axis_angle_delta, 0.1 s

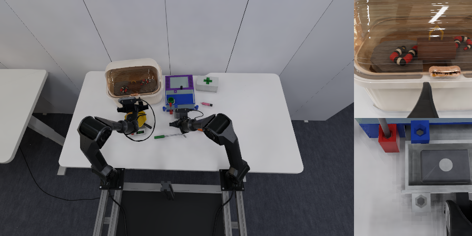R 333 -58 21, 50 3 -86, 5 -100 0, 12. L 403 223 169, 93 12 -35, 13 -99 -1, 57. Camera -175 -42 1079, 45 2 -89, 1 -100 -2

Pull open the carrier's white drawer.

right rotation: -0.47 0.87 -0.16 0.4; gripper: 2.7
left rotation: -0.45 -0.45 0.77 0.1; gripper: 5.8
